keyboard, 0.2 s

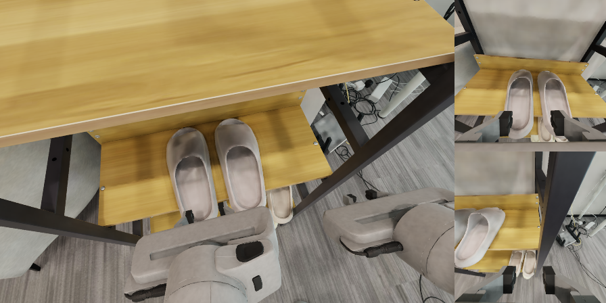R 240 399 106, -14 77 63, 98 0 21, 31. L -40 378 75, -10 65 76, 97 -11 22, 47. Camera 1216, -1 89 45, 100 1 0

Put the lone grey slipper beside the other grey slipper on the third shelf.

esc
